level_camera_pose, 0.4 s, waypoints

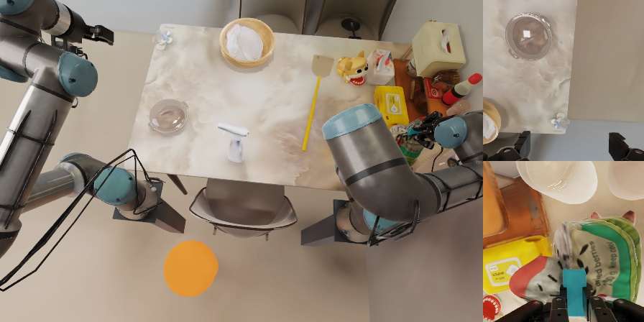R 652 901 452, -15 93 33, -32 27 -91, 20. L -417 635 614, 3 88 48, -100 0 7, 88. Camera 1069, 1 94 35, 100 -1 0
R663725363485593533468527409020 L396659404503588548400500507088

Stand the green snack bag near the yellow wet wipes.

R663729363485593533468527409048
